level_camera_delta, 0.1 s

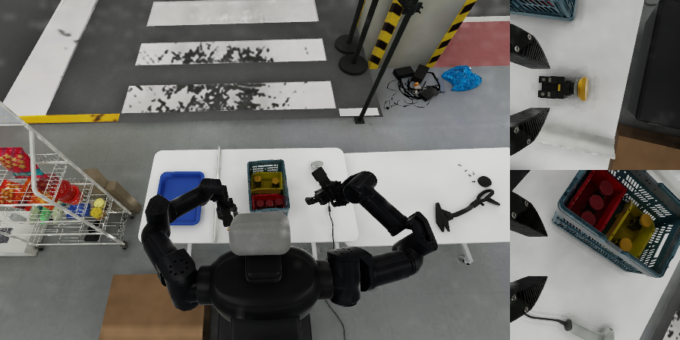R 245 1240 541, -25 90 35, 82 0 58, 51. L -173 1411 505, 1 100 -3, -98 1 -21, 51. Camera 1489, -2 87 49, 100 2 0

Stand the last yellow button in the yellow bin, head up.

R500500500500500500501 L501504499500503501501
